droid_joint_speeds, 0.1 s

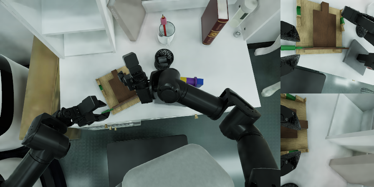R joints -45 -17 62 -95 -88 41 -61, 503 68 107, 59 23 -77, 32 -95 -3, 52. L joints 8 57 -11 -136 12 55 -47, 332 182 96, 20 -53 -82, -93 -36 0, 30. Camera 201 41 1003, 20 -2 -98, -10 -99 0

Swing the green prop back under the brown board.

[0.12, 0.02, 0.08, -0.09, 0.13, -0.13, 0.00, 0.44, 0.25, 0.11, 0.24, -0.01, 0.05, -0.12, -0.02, 0.68]
